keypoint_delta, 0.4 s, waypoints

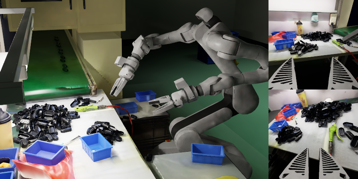R -115 636 1677, -48 70 -53, -53 24 81, 35. L 95 639 1479, -94 33 -10, -11 0 99, 119. Camera 740, 0 34 94, 100 0 0

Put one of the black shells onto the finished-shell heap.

R394507557464547594527533623
